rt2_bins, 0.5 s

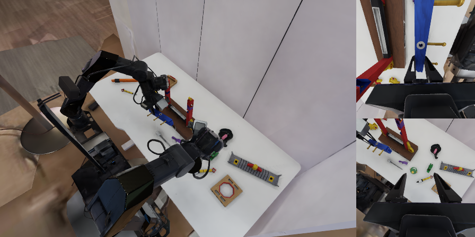R 293 -272 266, 57 39 -72, 57 -82 0, 69. L 317 42 127, 2 -23 -97, -100 -9 0, 23. Camera 30 -471 900, 37 43 -82, 76 -65 0

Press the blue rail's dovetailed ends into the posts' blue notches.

0 124 145 129 103 113 130 144 140 138 135 142 98 124 255
